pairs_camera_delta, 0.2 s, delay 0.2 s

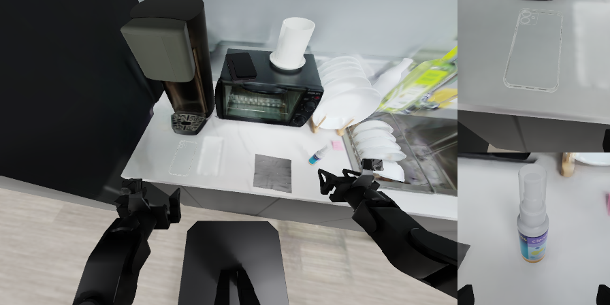R 326 62 451, 0 -49 87, 100 0 0, 76. L -187 109 398, 1 -42 91, 100 1 0, 92. Base. Camera 510, 0 -50 -87

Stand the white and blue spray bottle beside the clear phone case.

R: position x=-1 y=-6 z=-1 rotation rx=+0.7 ry=-0.2 rz=-0.1 grip=+1 | L: position x=+0 y=+0 z=+0 grip=+1
